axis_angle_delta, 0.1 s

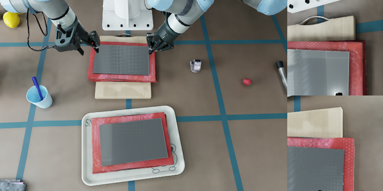R 324 -160 99, 2 27 -96, -5 -96 -27, 66. L 332 95 106, -3 -43 -90, 6 90 -43, 1. Camera 850 2 799, -41 7 -91, 6 100 5

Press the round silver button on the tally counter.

right position: 0.1 0.0 -0.4; rotation: -1.00 0.02 0.02 0.6; gripper: 6.5
left position: 0.0 0.1 0.1; rotation: 0.95 -0.06 0.31 1.6; gripper: 0.0
